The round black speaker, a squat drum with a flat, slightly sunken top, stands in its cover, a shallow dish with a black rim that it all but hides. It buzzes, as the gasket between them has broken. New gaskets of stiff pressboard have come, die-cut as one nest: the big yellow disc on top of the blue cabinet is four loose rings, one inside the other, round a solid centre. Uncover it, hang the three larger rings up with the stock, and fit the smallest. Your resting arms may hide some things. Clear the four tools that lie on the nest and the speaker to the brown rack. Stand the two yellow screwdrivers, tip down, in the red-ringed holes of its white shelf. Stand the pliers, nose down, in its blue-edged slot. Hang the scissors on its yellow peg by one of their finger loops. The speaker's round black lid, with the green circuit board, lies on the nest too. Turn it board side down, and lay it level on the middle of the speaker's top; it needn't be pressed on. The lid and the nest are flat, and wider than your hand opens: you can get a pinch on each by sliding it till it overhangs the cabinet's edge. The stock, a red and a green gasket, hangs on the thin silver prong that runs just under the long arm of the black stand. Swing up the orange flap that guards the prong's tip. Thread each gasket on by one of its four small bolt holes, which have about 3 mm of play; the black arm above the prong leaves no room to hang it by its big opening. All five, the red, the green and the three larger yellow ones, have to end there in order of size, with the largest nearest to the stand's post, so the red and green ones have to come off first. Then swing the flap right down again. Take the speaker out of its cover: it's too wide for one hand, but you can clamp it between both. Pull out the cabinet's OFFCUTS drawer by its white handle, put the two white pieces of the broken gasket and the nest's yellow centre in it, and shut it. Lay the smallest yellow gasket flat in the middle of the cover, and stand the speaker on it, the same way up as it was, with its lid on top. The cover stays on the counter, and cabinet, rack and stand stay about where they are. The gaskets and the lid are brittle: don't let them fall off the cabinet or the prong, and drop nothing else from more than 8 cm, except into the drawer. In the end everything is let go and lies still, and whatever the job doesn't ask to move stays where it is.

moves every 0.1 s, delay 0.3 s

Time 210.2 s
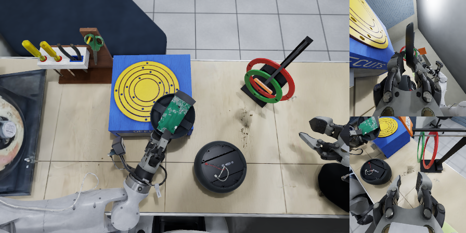C574 R582631280437550560569500573041e629640175 L494645281548475584529414458017e391632218

L529494504531503533490
L528494502532504531490e512476530
L528497499533504531490e514472532
L526497496535504530490
L524500492536505528490
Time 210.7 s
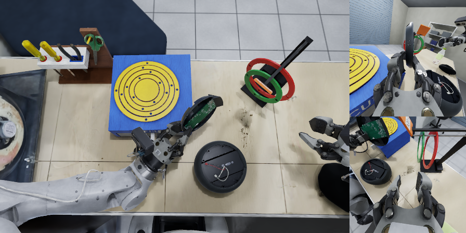C574 R582631280437550560569500573041e629640175 L509642283569474568564479426017e394625229

L523502490537505527490
L521504487538506526490
L520506484539507525490
L517508481539507522490
L516510479538508520490
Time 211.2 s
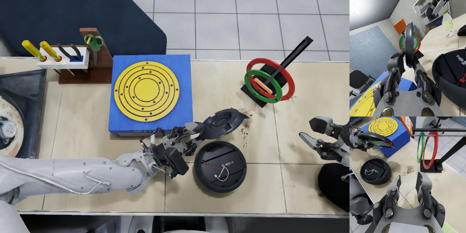C574 R582631280437550560569500573041e629640175 L521642279586478546549558435017e402610242

L511512477532508518490e518477509
L507512478527508515490e505488502
L500510480518505510490
L497511480512504508490
L495512478506503507490e484506492
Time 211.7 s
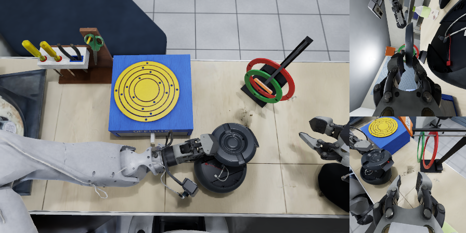C574 R582631280437550560569500573041e629640175 L529646270596489525516597481017e414594251

L493511480502501507490e478511489
L491508483499499504490
L492507484499500503490
L494506491
L497503497e494504496
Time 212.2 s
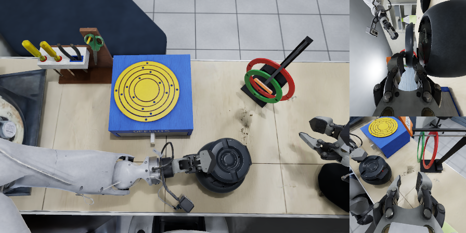C574 R582631280437550560569500573041e629640175 L527652258599501517499600500017e409595248

L499501500e495504497
hold
hold
hold
hold
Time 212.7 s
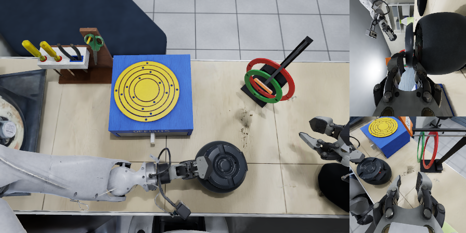C574 R582631280437550560569500573041e629640175 L525654255599503517497600499017e406596247

L500501501499500502490
L499501501497500504490
L498500501497499505490
L497501501498499504490e493495494
L498498501499500503514e493498495
L499497502499500502509
L501496502499500504514
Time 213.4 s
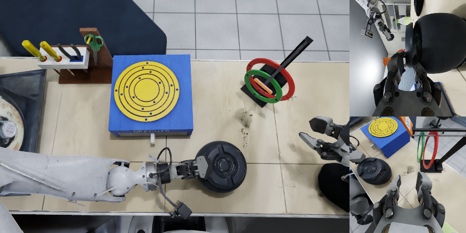C574 R582631280437550560569500573041e629640175 L525655255598509517492600496017e405593246

L502497501499500507507
L502496501499500509513
L503496501499500511509
L504497501499500512512
L505497500499501513507
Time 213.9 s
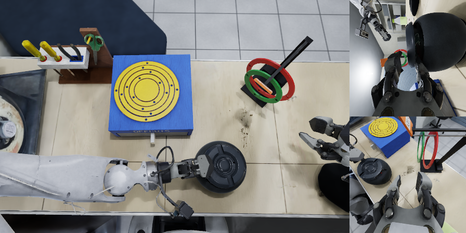C574 R582631280437550560569500573041e629640175 L525654256597517517484599493031e404590244

L504499499499501514500
L503499500499501514500
L499499499498501513500
L496498499499501513500
L491499499499501513500
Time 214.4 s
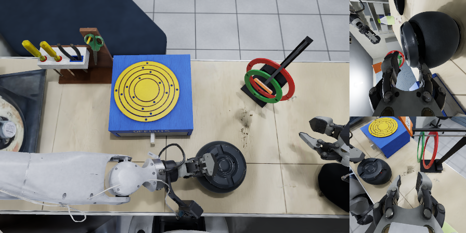C574 R582631280437550560569500573041e629640175 L526655256589542516459591489045e407578243

L488498498499501512500
L485498498500500508500
L482497498500500505500
L487499499499499503500
L496499502e501494496
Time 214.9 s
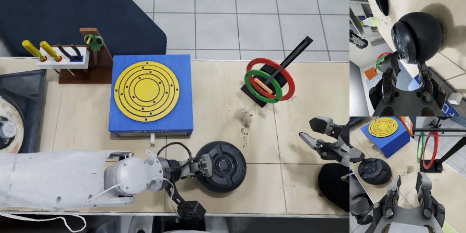C574 R582631280437550560569500573041e629640175 L521655255578561513440579486045e409568240

Le503495500
hold
hold
hold
hold
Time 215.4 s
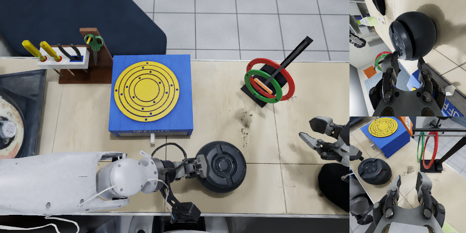C574 R582631280437550560569500573041e629640175 L518654254576564513438577485045e407565236

hold
L496490500
L492480499
L496477507496496497490
L501480515491492494490
L508486525486487490493
L513491530482484488500
L515496532479482487500
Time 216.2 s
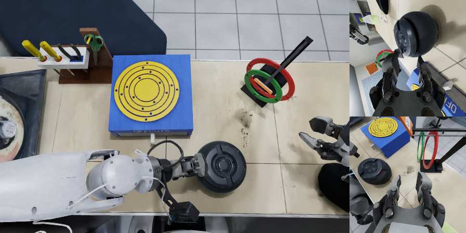C574 R582631280437550560569500573041e629640175 L516648256577563512440577479040e404564233

L517498532478482487500
L517501530477482487500
L517502529477482486500
L517504528477482486500
L517505527478482486500e511521517
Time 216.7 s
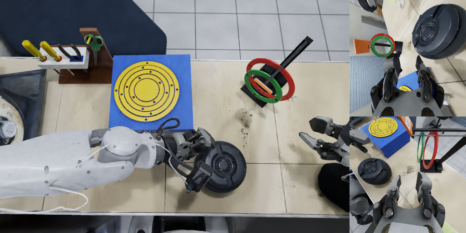C574 R582631280437550560569500573041e629640175 L523644271585550517470572438036e404571238

L518505527478482486500e512522516
L517506526477482486500
L517506527477482486500
L518506527477482486500
L520506529478482486500
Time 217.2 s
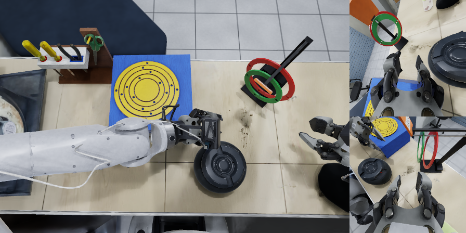C574 R582631280437550560569500573041e629640175 L531645286588536530513543410036e409583246

L521506529478482486500
L523506531477482486500
L525506533477482486500e528525512
L525506532480483488500e531521511
L525507530483485490500
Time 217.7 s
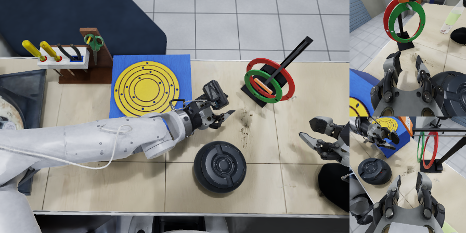C574 R582631280437550560569500573041e629640175 L540648302584530546549497413036e417597253

L521505523487490492500
L515504517490493494500
L507502509495496497500
L503501502
hold
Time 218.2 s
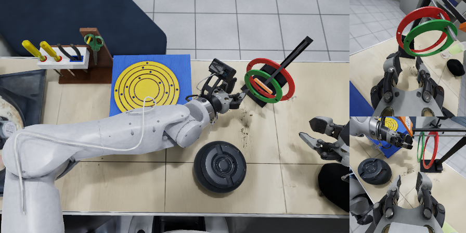C574 R582631280437550560569500573041e629640175 L551651317576531557565462434036e430607257

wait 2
L503499506500501500500
L505499512500502500500
L508499514
L510499513
L507499506500501500465
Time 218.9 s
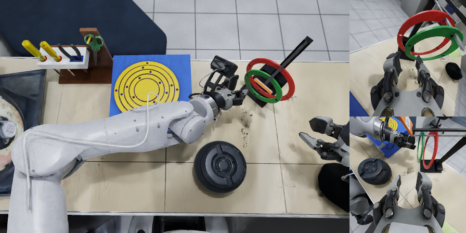C574 R582631280437550560569500573041e629640175 L553651320576532557565459436036e433609258

L502499502500500500465
L500500501500500500478
L500499500500500500486
L500500500500500500486
L500500499500500500486
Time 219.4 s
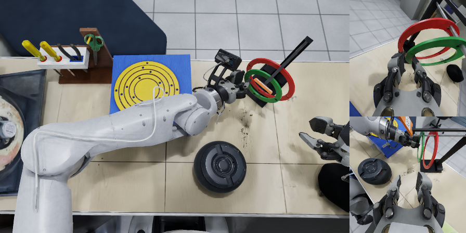C574 R582631280437550560569500573041e629640175 L555651324576532557565460436015e436609258

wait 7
L493499494
L487499488
L483499484
L481500482
L477499479500502501490
L473498477499503503490
L463491478497508511490
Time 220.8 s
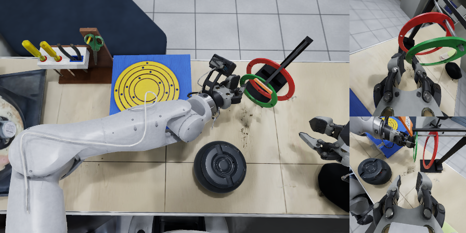C574 R582631280437550560569500573041e629640175 L551651319576531557565459436015e430608257

L456485478496514517490
L449479481497516521490e467441481
L447483478497518524490e475443478
L449488475498518525490
L450494474498517525490
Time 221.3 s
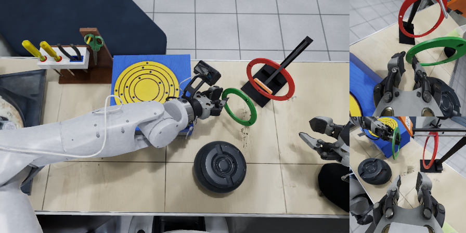C574 R582631280437550560569500573041e629640175 L536649307577545545562464430015e415598252

L454503470498518525490
L455508469499518526490
L458516466499518526490
L460521465500517526490
L462528464500518527490e515477498
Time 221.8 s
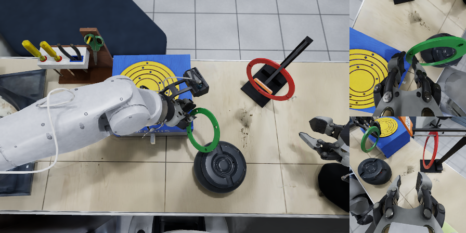C574 R582631280437550560569500573041e629640175 L508648290556582514544485411015e407576243

L463531463500519527490e521478501
L461534464501518527490
L461535463500518527490
L462535465500518526490
L463533467500518526490
